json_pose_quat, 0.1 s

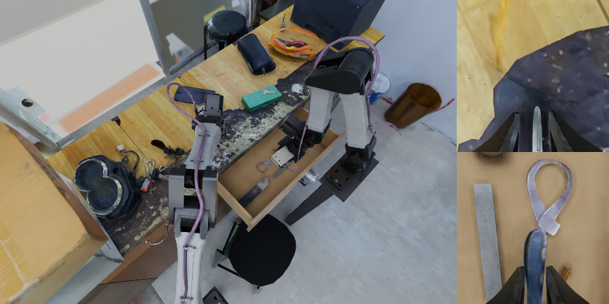R 209 -266 -108, 24 20 -95, 97 1 25, 16. L 441 -76 16, 45 -19 -87, -40 -92 -1, 21. Camera 44 180 764, 34 -30 -89, -67 -74 0
{"right": {"position": [0.209, -0.266, -0.108], "rotation": [0.016, 0.687, 0.709, 0.158], "gripper": 0.016}, "left": {"position": [0.441, -0.076, 0.016], "rotation": [0.046, 0.947, -0.198, 0.247], "gripper": 0.021}}

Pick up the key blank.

{"right": {"position": [0.213, -0.263, -0.131], "rotation": [0.019, 0.689, 0.706, 0.162], "gripper": 0.009}, "left": {"position": [0.426, -0.068, -0.010], "rotation": [0.034, 0.954, -0.209, 0.211], "gripper": 0.008}}
